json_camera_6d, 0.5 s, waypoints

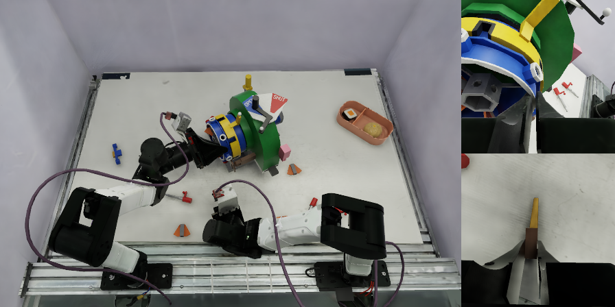R -13 198 983, -26 -33 91, 93 -33 15, 13. L -25 -18 908, 88 -44 17, 36 38 -85, 5. Camera 971, -2 -51 -86
{"right": {"position": [-0.013, 0.198, 0.983], "rotation": [-0.246, -0.886, -0.393, 0.933, -0.326, 0.153], "gripper": 0.013}, "left": {"position": [-0.025, -0.018, 0.908], "rotation": [-0.310, -0.814, -0.491, 0.356, 0.379, -0.854], "gripper": 0.005}}

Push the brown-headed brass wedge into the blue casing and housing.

{"right": {"position": [-0.011, 0.191, 0.970], "rotation": [-0.248, -0.888, -0.386, 0.933, -0.327, 0.152], "gripper": 0.000}, "left": {"position": [-0.020, -0.022, 0.908], "rotation": [-0.310, -0.816, -0.489, 0.350, 0.380, -0.856], "gripper": 0.000}}
